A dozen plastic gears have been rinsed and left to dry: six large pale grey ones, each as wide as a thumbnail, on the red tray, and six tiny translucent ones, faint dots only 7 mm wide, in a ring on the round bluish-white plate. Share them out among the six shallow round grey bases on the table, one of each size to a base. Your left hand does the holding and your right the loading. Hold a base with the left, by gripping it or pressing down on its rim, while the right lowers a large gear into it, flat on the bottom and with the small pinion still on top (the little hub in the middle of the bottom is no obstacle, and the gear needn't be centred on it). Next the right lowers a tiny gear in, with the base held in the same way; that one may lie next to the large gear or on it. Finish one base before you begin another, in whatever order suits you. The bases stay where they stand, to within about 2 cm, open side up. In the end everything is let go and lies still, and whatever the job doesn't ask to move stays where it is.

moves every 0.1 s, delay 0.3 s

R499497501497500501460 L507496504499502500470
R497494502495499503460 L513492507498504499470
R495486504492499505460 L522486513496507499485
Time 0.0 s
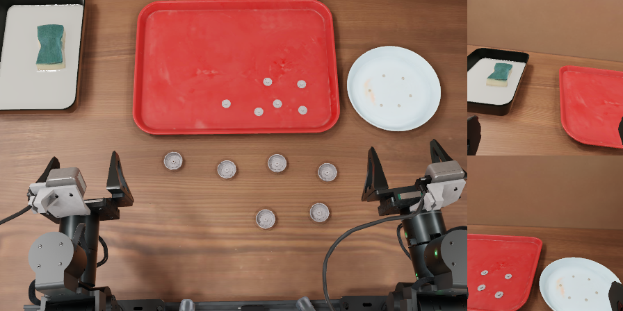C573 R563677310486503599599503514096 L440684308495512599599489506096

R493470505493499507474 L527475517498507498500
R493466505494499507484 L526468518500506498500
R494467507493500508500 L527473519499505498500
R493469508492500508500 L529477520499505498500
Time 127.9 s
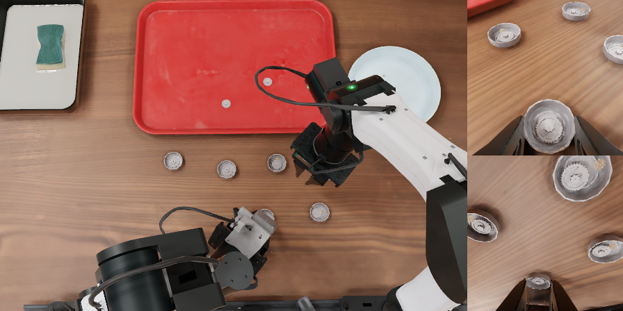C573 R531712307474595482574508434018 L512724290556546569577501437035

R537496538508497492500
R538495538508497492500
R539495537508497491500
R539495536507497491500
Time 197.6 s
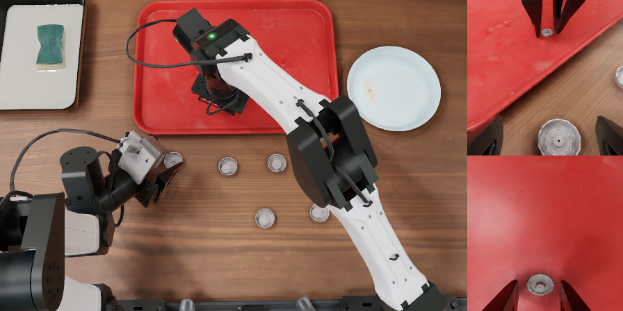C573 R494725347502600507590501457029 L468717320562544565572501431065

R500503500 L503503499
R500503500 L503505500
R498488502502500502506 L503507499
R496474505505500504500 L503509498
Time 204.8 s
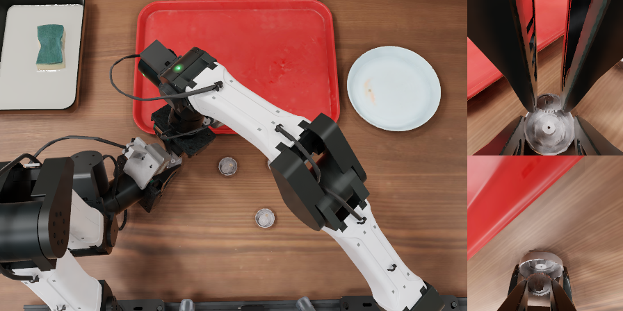C573 R470720319474593475570501428017 L469724318564546562570498429035

R494499502
R494501502500500502500
R495502501499500502500
R495502502
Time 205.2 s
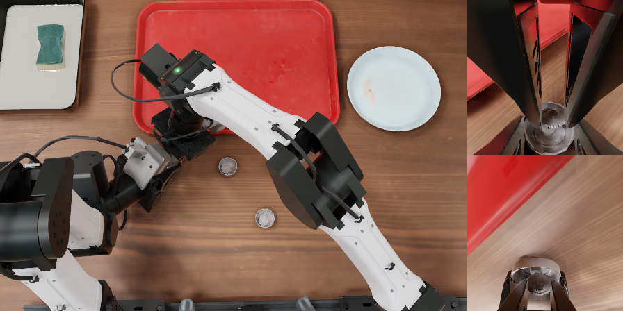C573 R470722318473592472570499428017 L469724318564546562570498429035

R495501503
R496502503
R497503503
R498504503501500500500
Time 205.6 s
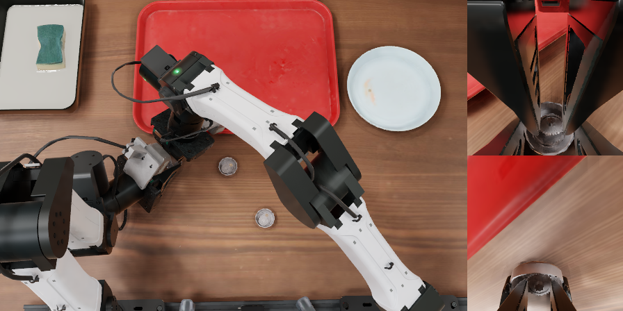C573 R469724317472591470570498428017 L469724318564546562570499429035

R499506502
R500507501
R501509501500500498500
R502511501
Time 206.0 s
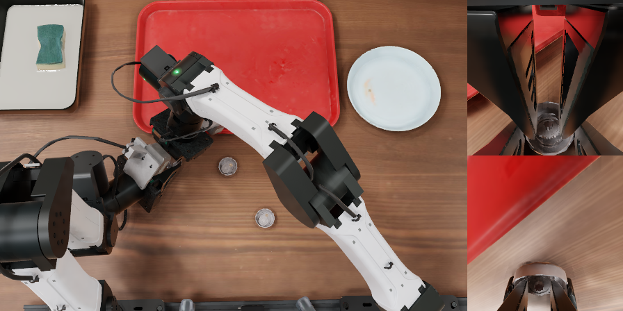C573 R469724317471591470570499428017 L469724318564546562570499429035

R500500500500500500500
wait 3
R500501500500500500514
hold
R500501501500500500496
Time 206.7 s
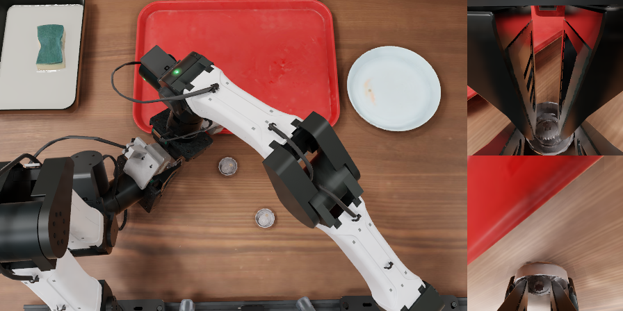C573 R468724317471591470570499428017 L469724318564546562570499429035

hold
hold
hold
hold
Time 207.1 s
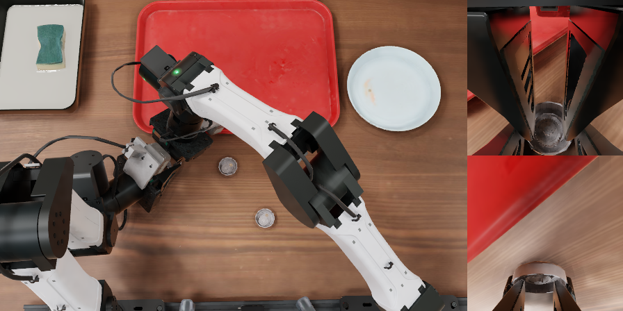C573 R468724317471591470570499428019 L469724319563546562570499429035

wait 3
R499485504504500502500
R498471508507500503500
R507461514508500504500
R517450520508500505500
R527447523509500505500
R537452528510500504500
R542462526510499502500
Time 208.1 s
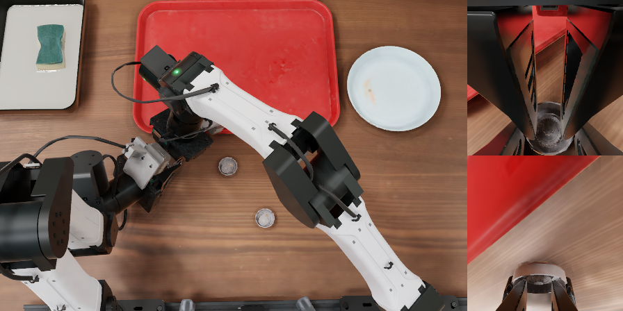C573 R469723317471591470570499428018 L469724319563546562570499429035

R545473520509498499500
R547479517508498497500
R547480517508498497500
R548480518509498497500
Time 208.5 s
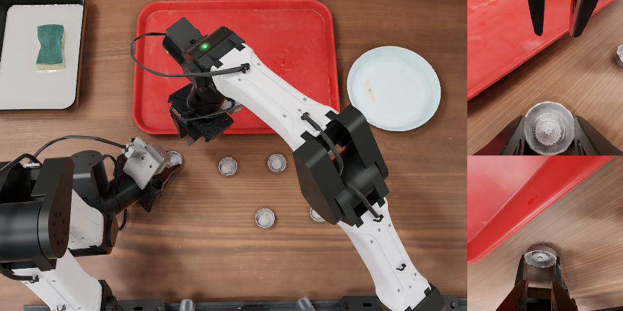C573 R478713325467591476568505427018 L469724319563546562570499429035

R549481518509498496500
R549482517509498496500
R550484516509498495500
R551485515509498494500
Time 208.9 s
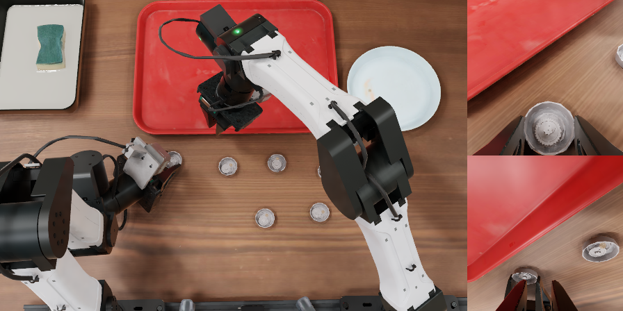C573 R492712330471593479568505427018 L469724319563546562570499429035

R550485515509497494500
R550485516510497494500
R550485515510497494500
R550485515509498494500
